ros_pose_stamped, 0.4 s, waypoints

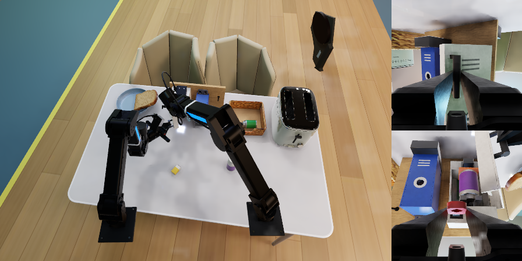R 498 22 230, 66 -11 -74, 16 99 -1, 28. L 480 108 110, 66 -69 -29, 72 69 0, 11. Camera -191 -28 1101, 54 0 -84, -4 -100 -3
right_pose: {position: {x: 0.4977, y: 0.0222, z: 0.2305}, orientation: {x: 0.076, y: 0.930, z: -0.033, w: 0.358}}
right_gripper: {position: 0.0276}
left_pose: {position: {x: 0.4797, y: 0.1077, z: 0.1104}, orientation: {x: 0.316, y: 0.739, z: -0.235, w: 0.547}}
left_gripper: {position: 0.0109}

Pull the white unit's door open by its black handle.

right_pose: {position: {x: 0.4551, y: 0.0237, z: 0.2330}, orientation: {x: 0.051, y: 0.933, z: -0.045, w: 0.354}}
right_gripper: {position: 0.0000}
left_pose: {position: {x: 0.5191, y: 0.1631, z: 0.1104}, orientation: {x: 0.372, y: 0.714, z: -0.274, w: 0.527}}
left_gripper: {position: 0.0000}
